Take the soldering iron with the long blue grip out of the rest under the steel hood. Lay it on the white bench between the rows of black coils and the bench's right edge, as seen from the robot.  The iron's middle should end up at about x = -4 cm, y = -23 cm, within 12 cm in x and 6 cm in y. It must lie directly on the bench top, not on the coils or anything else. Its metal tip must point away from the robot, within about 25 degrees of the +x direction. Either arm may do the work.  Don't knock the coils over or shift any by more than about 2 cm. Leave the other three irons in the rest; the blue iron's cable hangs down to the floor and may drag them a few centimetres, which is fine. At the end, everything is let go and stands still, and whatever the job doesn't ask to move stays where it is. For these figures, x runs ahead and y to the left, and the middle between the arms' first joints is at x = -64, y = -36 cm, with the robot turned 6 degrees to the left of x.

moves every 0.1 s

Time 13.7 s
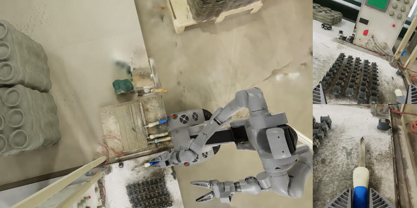C584 R496862182429566474465500594023e618815256 L561816147408534481470468590119e717779199

R502505500
R502506500
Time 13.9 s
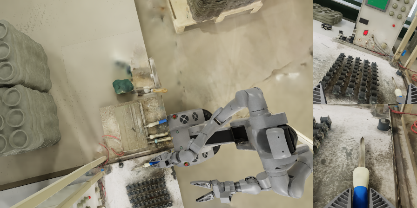C584 R496862182429565473465500594023e618815256 L561816147408534481470468590119e717779199

R500500500500500500490
R500500500
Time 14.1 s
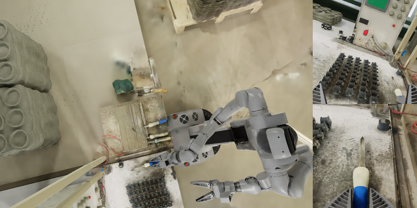C584 R496862182429565473465500594023e618815256 L561816147408534481470468590119e717779199

hold
hold
R501501501500500500540
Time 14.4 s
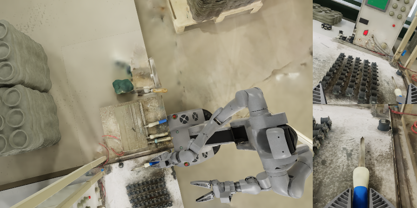C584 R496862182429565473465500594026e618815256 L561816147408534481470468590119e717779199

R501501501500500500540
R501502501500500500537
